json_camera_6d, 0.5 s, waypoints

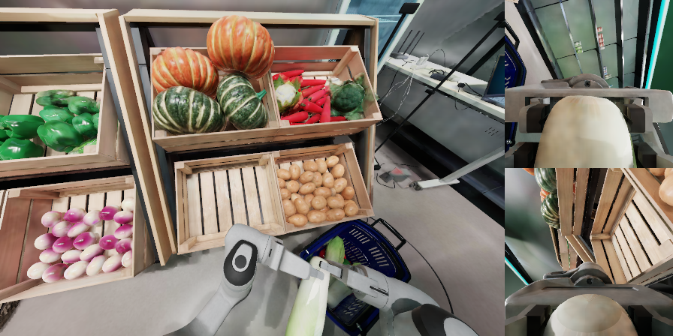R 206 291 450, -92 -31 22, 8 41 91, 59. L 187 311 443, 92 31 -22, -8 -41 -91, 69. Camera 1160, 2 -63 -78
{"right": {"position": [0.206, 0.291, 0.450], "rotation": [0.372, -0.858, 0.354, 0.081, 0.410, 0.909], "gripper": 0.059}, "left": {"position": [0.187, 0.311, 0.443], "rotation": [0.375, -0.857, 0.354, -0.082, -0.411, -0.908], "gripper": 0.069}}

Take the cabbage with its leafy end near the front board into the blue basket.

{"right": {"position": [0.206, 0.291, 0.450], "rotation": [0.372, -0.858, 0.354, 0.081, 0.410, 0.909], "gripper": 0.018}, "left": {"position": [0.187, 0.311, 0.443], "rotation": [0.375, -0.857, 0.354, -0.082, -0.411, -0.908], "gripper": 0.063}}
